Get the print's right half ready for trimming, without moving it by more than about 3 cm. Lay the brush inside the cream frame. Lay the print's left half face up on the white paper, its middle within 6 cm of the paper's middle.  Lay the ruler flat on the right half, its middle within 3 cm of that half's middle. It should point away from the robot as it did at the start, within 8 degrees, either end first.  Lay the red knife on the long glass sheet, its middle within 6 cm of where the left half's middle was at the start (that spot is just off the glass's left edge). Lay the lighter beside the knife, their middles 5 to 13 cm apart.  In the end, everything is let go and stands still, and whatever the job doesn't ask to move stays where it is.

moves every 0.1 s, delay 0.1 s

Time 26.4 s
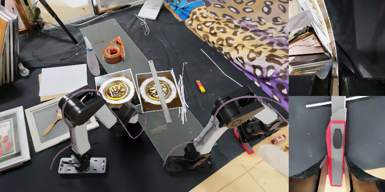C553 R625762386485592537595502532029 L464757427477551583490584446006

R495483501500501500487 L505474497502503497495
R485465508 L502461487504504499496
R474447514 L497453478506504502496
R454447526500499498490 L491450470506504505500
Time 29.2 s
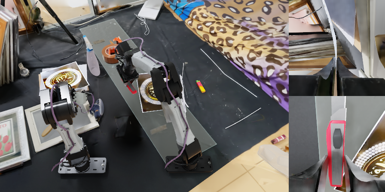C553 R485750461476592531585505552029 L397745443460546579493584447002

R486511513502504496490 L490487531511494500499
R494503509503504496490 L494485522510497499499
R497495509504503497490 L496483517509498499499
R498490509505502498490 L497483513508499499499
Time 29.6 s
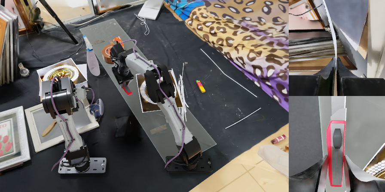C553 R480756463479594528586504551029 L394746449454544577494585448002

R499489508506502498490 L498483513508500499499
R499491508505502498490 L498483514508500499499
R499491507505502498490 L498483514508500499499
R498492507505501499490 L499485512508501499499
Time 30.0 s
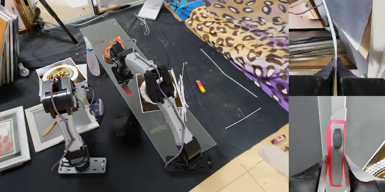C553 R480756464480593529586503550029 L394745450453543577495586449002

R499495505503501499490 L500490508506501499499
R499497503 L501495504503501499499
R499497503 L501497503
L501498503
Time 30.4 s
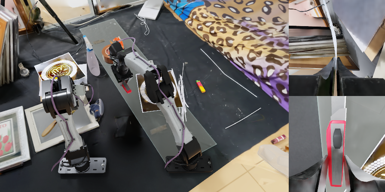C553 R480754465481593533587500549029 L393742452453539579496588454002

L501499502
hold
hold
hold
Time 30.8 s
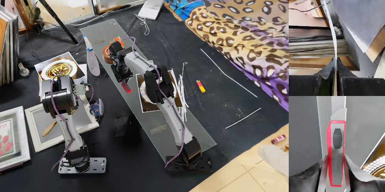C553 R480754465481592533587500549029 L393742452453539579496589454002

hold
hold
hold
hold
hold
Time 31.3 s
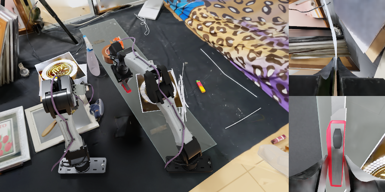C553 R480754465481593533587500549029 L393742452453539580496589454002

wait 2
R500507500 L500507500497500498499
R500514500 L501514500493500496499
R500519500 L501519499491500494514
R500524500500499501490 L501526497488499491508
R499521501 L502531494486499489510
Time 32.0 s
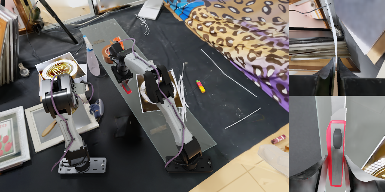C553 R480756465482593532587500549029 L393742454454540579497588453008

R498516503 L502533493485498489500
R497510504502499502490 L503532491485498489509
R497508504502499502490 L502532490485498490506
R498506503502499502521 L502528489488498492506
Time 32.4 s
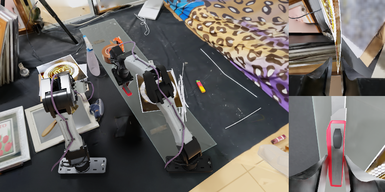C553 R480759464482593532587500549029 L394746455457550576504584447018

R498505502501499501521 L501524489490499494500
R499501502501499501516 L501520489492499496500
R499497502 L500517491493499497500
R499490501 L504513483494499497500
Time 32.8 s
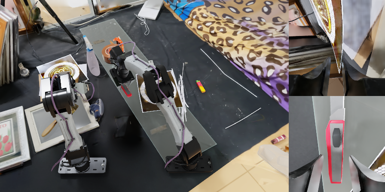C553 R480760465482593532587500549049 L394749454459555573507582443021

R499482501 L509511475494499497500
R503465501 L514506466495499498508
R508451500 L518500460496499499508
R536456498500501501500 L519482459498499499529
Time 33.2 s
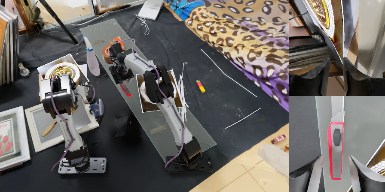C553 R479754466480592534587500549049 L396752449460558571509579440027

R564467496500503500500 L520470461499499500525
R588481495501504500500 L517467462498498500537
R593480507506504503500 L515472461495497500523
R585479514511503506500 L511487463492497499525
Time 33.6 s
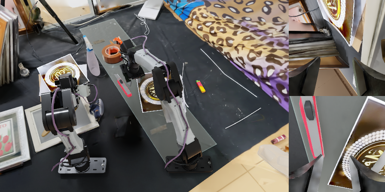C553 R499750462486595529590499544049 L402738442461553575508583445069

R577480515513501507500 L509498465490497499512
R574484513513499506500 L505507472490497499508
R574485512513499505500 L503510479492498500500
R576486512513498505500 L501510484494498500500
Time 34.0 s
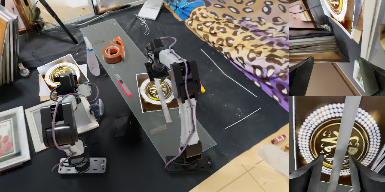C553 R528749464487593533593500536049 L405733437462556573509581443087

R578486511513499504500 L500507486496498501500
R578488510513498504500 L500506487496498501500
R578490509513498503500 L500505488497498501500
R573494508512497503500 L500505489497498501500
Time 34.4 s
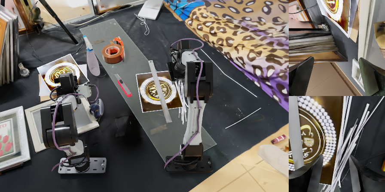C553 R556751466487591538596502529049 L405734435461558572510580441087

R569498507512497502500 L501505492
R558504507511496502500 L500504495
R548511506509496502500 L500502498
R533517505507496502500
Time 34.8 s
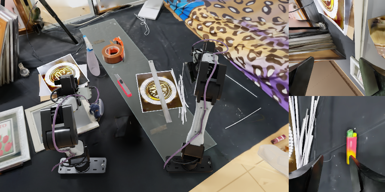C553 R580750467488588546597501524049 L405735433460559570510579439087

R524518505506496502500
R512510506506495501500
R504504506505495501500
R500502504505495501500
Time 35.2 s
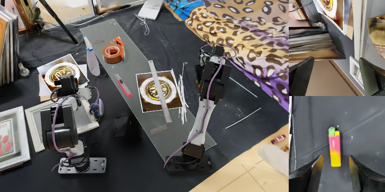C553 R588755468487587547597502524049 L405735433460559570510578439087

R501502503504496501500
R501501503504497501500
R501502503504497501500
R501502501503498501500
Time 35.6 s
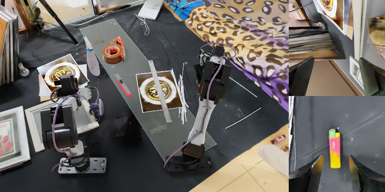C553 R587755469485586549596501526049 L405735433460559570510578439087

R501503499
R500502499
hold
hold
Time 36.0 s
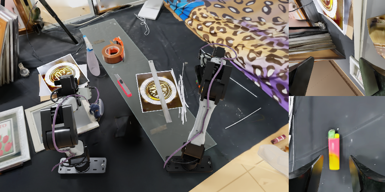C553 R588756469484585550596502528049 L405735433460559570510578439087

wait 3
R499502499
R498505499
R497506499499499499500
R497506500
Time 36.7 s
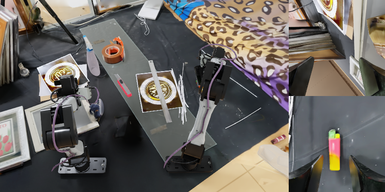C553 R587757468484585550596502528049 L405735433460559570510578439087

R499507501
R499509500
R499511500
R499512500
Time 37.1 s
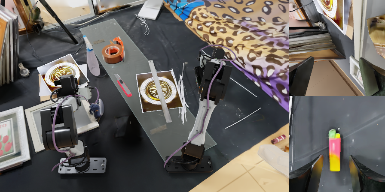C553 R587758468484585550596502528049 L405735433460559570510578439087

R499512501
R499512501
R499512501
R499511501
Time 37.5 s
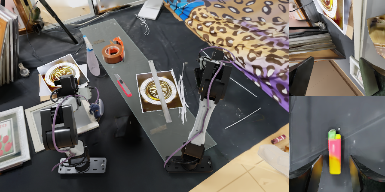C553 R587760468484585550596502528049 L405735433460559570510578439087

R499512501
R499513501
R498514500
R498517498
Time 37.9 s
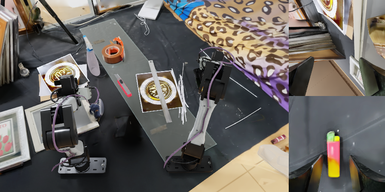C553 R588761469484584552596501528049 L405735433460559570510578439087

R500500500500500500500
R500500500
hold
hold
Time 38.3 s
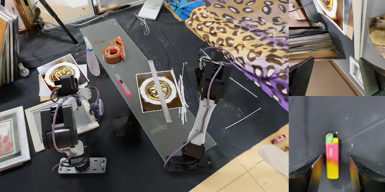C553 R588761470485584553596500528049 L405735433460559570510578439087

R499501499499500500460
R498501499499500500460
R499501499499500500477
R499501499499500500489
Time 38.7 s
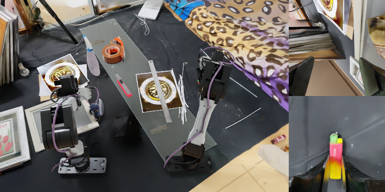C553 R588761470485584553596500528021 L405735433460559570510579439087

R499501499499500500489
R499501499499500500489
R499493499
R500485499
R500471499
R500456500
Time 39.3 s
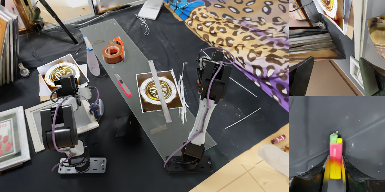C553 R588761469484584551596501528021 L405735433460559570510579439087

R501458503
R501464503503500499490
R500472501503500499490
R500475501504500499490
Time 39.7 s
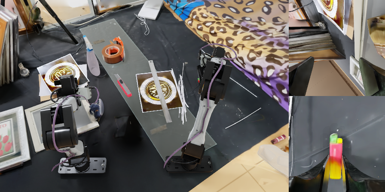C553 R588757469483586549596502528021 L405735433460559570510579439087

R501474503505500498490
R502474504505500498490
R501477504505500498490
R501485504503500499490
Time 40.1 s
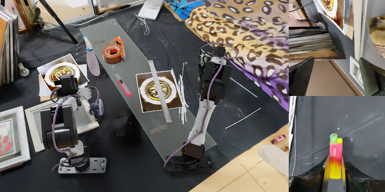C553 R588753469484585550596502528021 L405735433460559570510579439087

R501494503
hold
R500503500
R500503499
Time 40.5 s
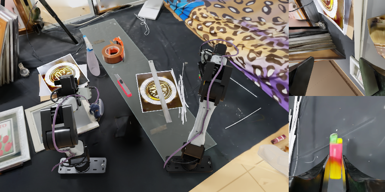C553 R588750470485584552596500528021 L405735433460559570510579439087

R500503500
R500503500
R500503500
R500503500
R500503500
R500503500
R500502500
R500502500
R500502500
R500502500
R500502500
R500502500
R500502500
R488502502
R477501503
R455501506500498500490
R438500508
R427499509500500499490
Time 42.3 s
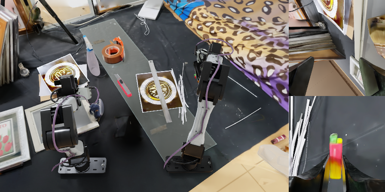C553 R579750471482584551595502532021 L405735433460559570510579439087

R425494511502501499490
R427490513504503498490
R429489514504504498490
R430488516504505499490
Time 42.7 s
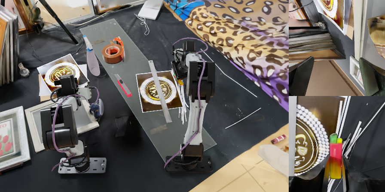C553 R551752472478586546592503539021 L405735433460559570510579439087

R430487520505506499490
R430492521504506499490
R429502516501506499490
R429507512499505498490
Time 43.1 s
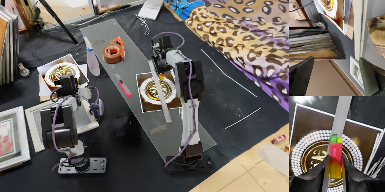C553 R524746478475583550590502543021 L405735433460559570510579439087

R431508510497505498490
R439511508497505497490
R447516506497506497490
R464527502497506497490
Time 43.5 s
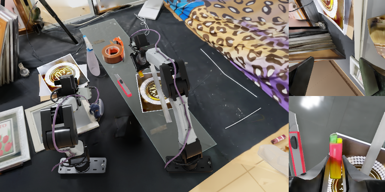C553 R498746482472582550589502545021 L405735433460559570510579439087

R476535501497507496490
R491538500497507496490
R498534502499506497490
R502523504501505497490
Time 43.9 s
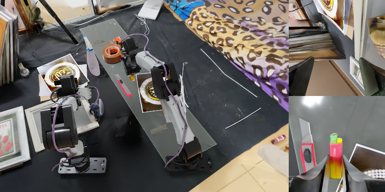C553 R488755481474584547590503544021 L405735433460559570510579439087

R502515505502505498490
R501514505502504498490
R501516504502504498490
R501514504502504498515
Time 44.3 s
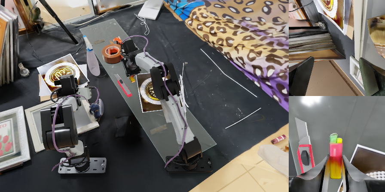C553 R488757481475585547590502544021 L405735433460559570510579439087

R501511504502504499515
R501507503502504499512
R501504503502504498500
R501497503502504498500
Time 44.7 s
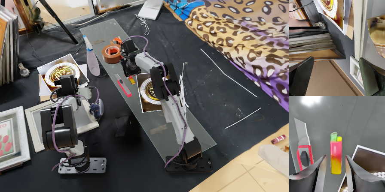C553 R488757482475585547590502543035 L405735433460559570510579439087

R501489503502503498500
R505474496502503498505
R509463489501503498505
R518456471501503498525
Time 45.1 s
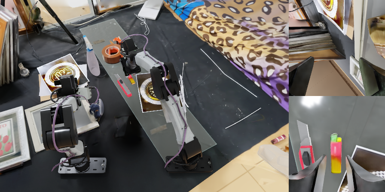C553 R488755482475585547590502543038 L405735433460559570510579439087

R524444459503503499522
R526444456504503499530
R521450464505503500518
R517467473504503500519
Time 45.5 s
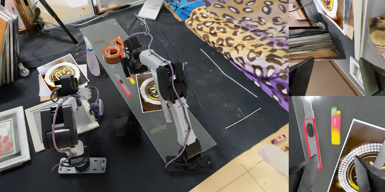C553 R495742470476585547590502543073 L405735433460559570510579439087

R515483476502503498509
R511493484501503498505
R507494491502503498500
R505492496503503499500
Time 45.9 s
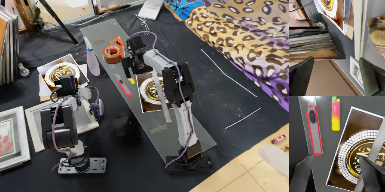C553 R498738464476585547590502543087 L405735433460559570510579439087

R504491497503503499500
R504490497503503499500
R504490497503503499500
R503491498503503499500
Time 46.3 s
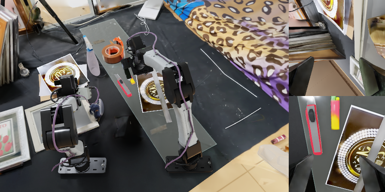C553 R499738463476585547591502542087 L405735433460559570510579439087

R502493499503502500500
R501498500
hold
R499501504
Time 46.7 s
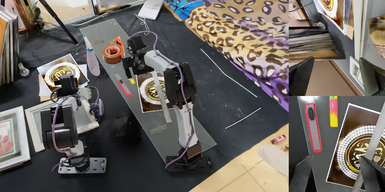C553 R500735462478585549591500541087 L405735433460559570510579439087

R498499504
R498500504
R498500503
R499501502
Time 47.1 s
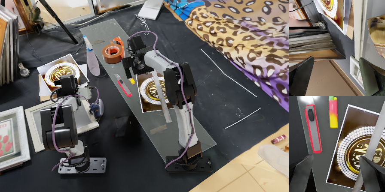C553 R499735463478584550591500541087 L405735433460559570510579439087

hold
hold
hold
hold
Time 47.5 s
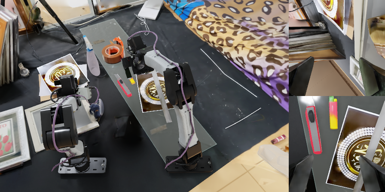C553 R499735463477584550591500541087 L405735433460559570510579439087

hold
hold
hold
hold
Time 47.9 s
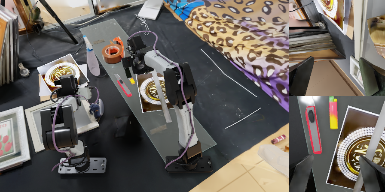C553 R499735463477584550591500541087 L405735433460559570510579439087

hold
hold
hold
hold
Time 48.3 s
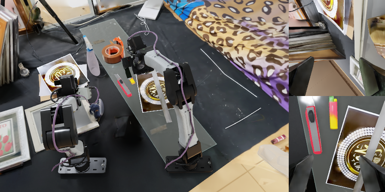C553 R499735463477584550591500541087 L405735433460559570510579439087

hold
hold
